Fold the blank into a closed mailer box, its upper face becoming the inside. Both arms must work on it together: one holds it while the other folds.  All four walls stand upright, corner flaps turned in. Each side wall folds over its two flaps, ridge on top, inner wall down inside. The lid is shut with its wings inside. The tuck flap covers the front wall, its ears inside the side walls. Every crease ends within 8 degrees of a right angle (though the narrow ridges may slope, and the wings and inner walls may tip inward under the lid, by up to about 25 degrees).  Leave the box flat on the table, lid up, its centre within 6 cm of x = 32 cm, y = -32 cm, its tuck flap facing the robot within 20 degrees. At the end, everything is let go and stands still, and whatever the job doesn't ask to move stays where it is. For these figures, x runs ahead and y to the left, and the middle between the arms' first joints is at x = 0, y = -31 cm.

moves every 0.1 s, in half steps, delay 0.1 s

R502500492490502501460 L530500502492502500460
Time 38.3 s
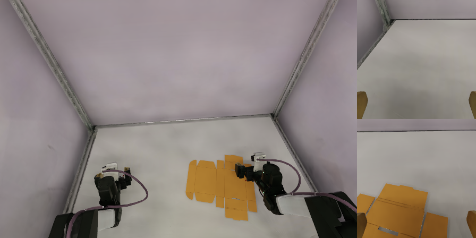C548 R578701364487542590599503512093 L419699355472536589596509526093

R505502484482502501460 L560502501486506497460
R507498478474504503470 L586498503480508497470
R507484488482504503490 L562484507488502497490
R506482492480504505495 L554478509488498497495
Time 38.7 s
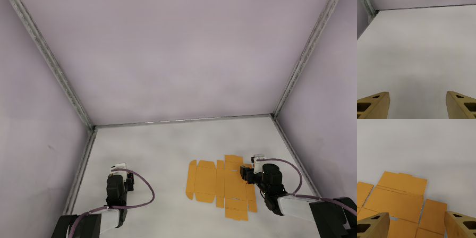C548 R578703361488551585599504512047 L430702354479544587598511518048

R509490488476506505500 L556486503484496497500
R511490483472506506500 L576488502480500497500
R511486487480506505500 L556484503486498497500
R511486485478506507500 L550486501484496497500
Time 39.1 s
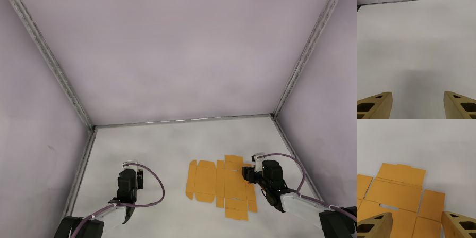C548 R579703359490560579599505509045 L442701355483552584599511513045

R509490480476504507500 L554488499482496497500
R509486480472504508500 L576484500480500497500
R505482486480504507500 L558486501486498497500
R503482484478504507500 L554498497482496499500
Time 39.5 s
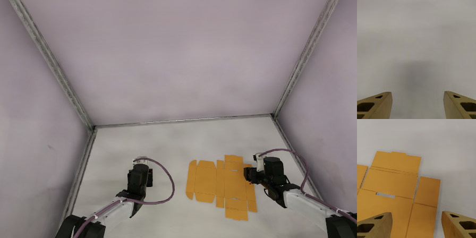C548 R581704356491570571600507506045 L453699356488559580599510508045

R505486478476504507500 L556510493476496501500
R507482476473504509500 L576510496472500500500
R507480482480504507500 L556504497480498499500
R505482478477504509500 L552504493478498501500
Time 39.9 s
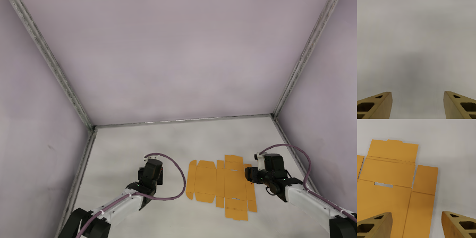C548 R582704353491578562600509503045 L465699357491566574600509504045

R503484476475504509500 L555508491476498501500
R505484474472506508500 L576506494474502501500
R505486480478504507500 L558504493480500501500
R503494474474504507500 L557506489478500501500
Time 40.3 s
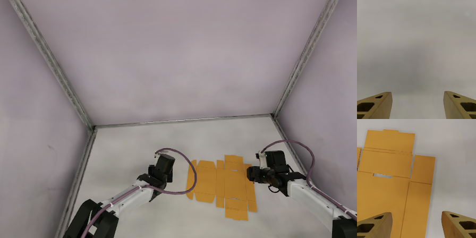C548 R583702351491584554599510500045 L476700357494573568600508500045

R504502470470504508500 L561510489474500501500
R506502468464506508500 L581508492472504500500
R503498474472506506500 L565508489476504501500
R500502472472506506500 L563510481474504501500
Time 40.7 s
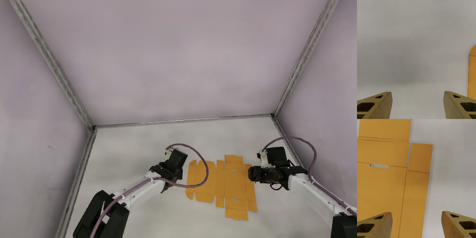C548 R584702348491589545599511498045 L485700358496578562600507498045

R498508468468506508500 L563512481472504500500
R498510470464506508500 L581512484470506500500
R497506476472506508500 L563512481474504501500
R495508474470506506500 L561516475472504500500
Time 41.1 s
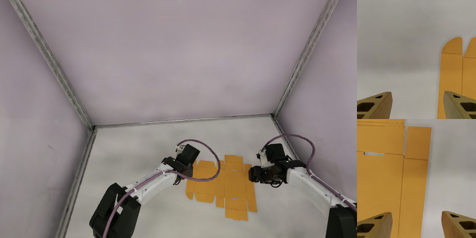C548 R584704345491594532599512494045 L499700359500584554600505493045

R491510473468506508500 L564520471470504502500
R489512477466506508500 L575518476470506500500
R489508477472506506500 L560520471474506503500
R489506475474506507500 L538528458474506503500
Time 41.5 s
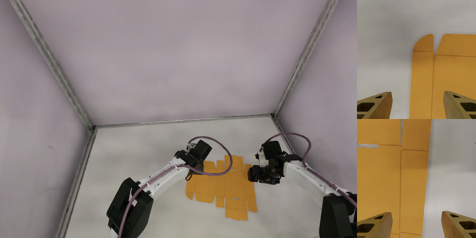C548 R583706344490597522599512491045 L509700359503588547599503489045

R489504477476506507500 L523534453474504505500
R489504481476504507500 L520534455478502503500
R489502481478504507500 L522532459480502503500
R489500481480504505500 L520528463482502503500
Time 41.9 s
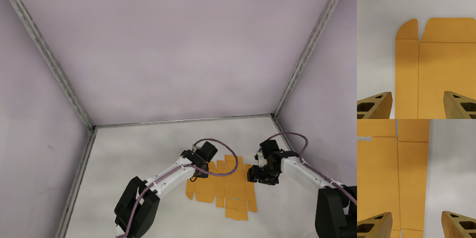C548 R583708343489599513598512488045 L515704355505592538599501486045

R489498481482504505500 L518522471486502503500
R491498481482504505500 L515520475486502503500
R489498481482502505500 L513518475488502503500
R489498483484502505500 L513518475488502501500
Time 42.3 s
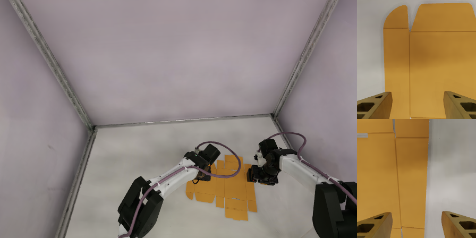C548 R583709343489599508598512486045 L518707352505594534599500484045

R489498483484502505500 L513518473488502503500
R489496483486502505500 L509518476488500503500
R489496483486502505500 L507516478490500503500
R491494483488502505500 L503512482492500504500
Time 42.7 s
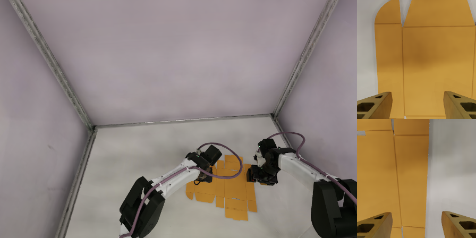C548 R583709342489599506598512485045 L520708351506594532599499484045

R491494485488502505500 L501508484492500504500
R493496486490500503500 L501508484492500504500
R495498488492500502500 L501508484494500504500
R497500490 L501508486494500504500
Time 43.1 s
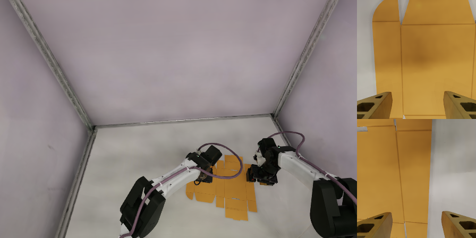C548 R582709342487599503598513484045 L520708350507595531599499484045

R498500494 L501506490
L500504496
hold
hold
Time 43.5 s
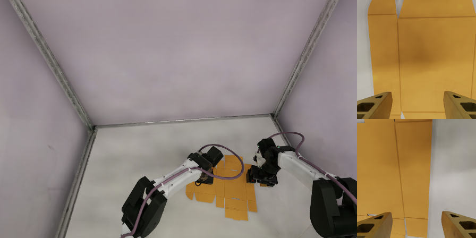C548 R581709340487599500598513483045 L520709349505596529599499483045

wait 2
R498516502 L498516500
R496532504 L498532498
R494546504 L494550496
R494554504 L494560494
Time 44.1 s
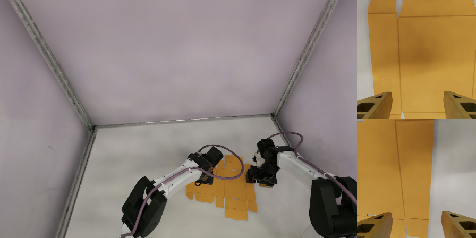C548 R581709340487599500598513484045 L520709349505596529599500484045

R496546502 L496552498
R498538506506502500500 L500542502
R500534508508502500500 L504532504
R500536508506500500500 L502530504
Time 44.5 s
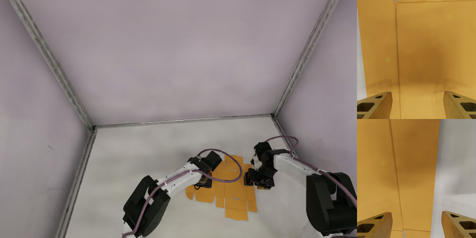C548 R580715340487599498598513484045 L519716347504596527599501484045

R500536504 L500532500
R500534504 L498532500
R502526502 L498528500
R502520502 L498526500
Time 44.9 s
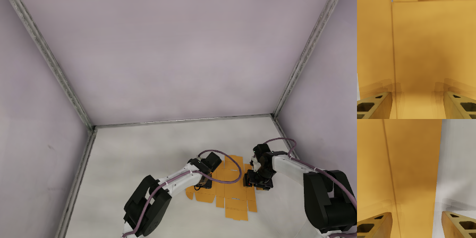C548 R580719340487599499598513484045 L519719348505596528599500484045

R502516502 L498530498
R502514500 L496530498
R502516498 L496526498
R500512498 L496520498
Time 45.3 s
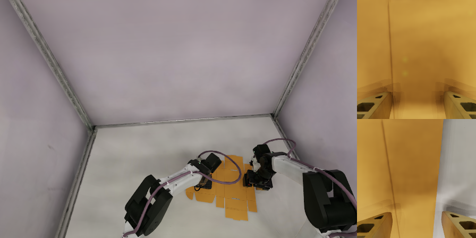C548 R580720340487599500598513484045 L520720348505596528599500484045

R500506502 L496518498
R500506498 L496518496
R502506498 L496518496
R502506498 L494518496
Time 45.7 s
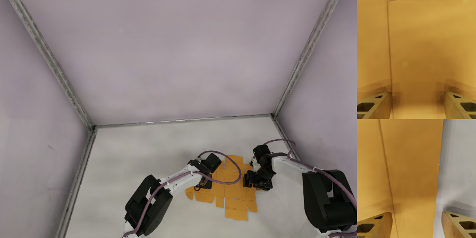C548 R580720340487599500598513484045 L520721348505596529599500484045

R500506498 L494518496
R502506498 L494518496
R502506498 L496518496
R500506498 L494518496
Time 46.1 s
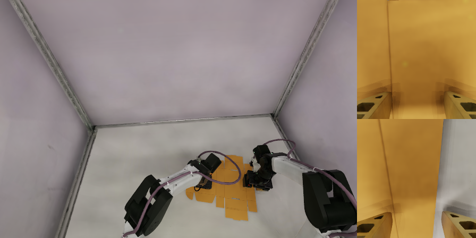C548 R580720340487599500598513484045 L520721348505596529599499484045

R500506498 L494518496
R502506498 L494518496
R502506498 L496518496
R492506500 L496518496
R484504503 L494518496
R478504503 L494518496
R474504505 L494518496
R478502503500502500500 L496518496
R484502503 L496518496
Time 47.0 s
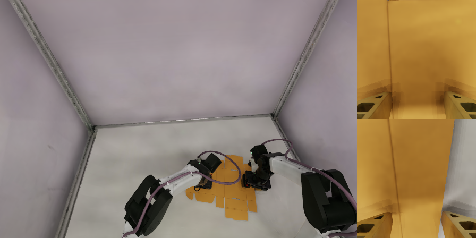C548 R578720340488599500598511484045 L520721348505596529599499484045

R488500503498502492500 L496518496
R490498503497500486500 L494518496
R490496505495500480500 L494518496
R488494507495502478500 L494518496
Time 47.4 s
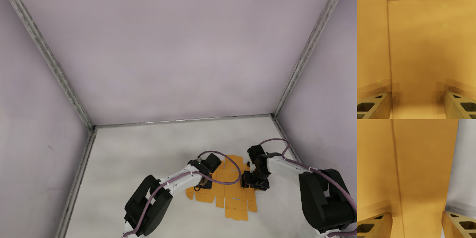C548 R578720340494600500599506484045 L520721348505596529599499484045

R490490507497502480500 L496518496
R490490507499502480500 L494518496
R490486507499502488500 L494518496
R490482507 L494518496
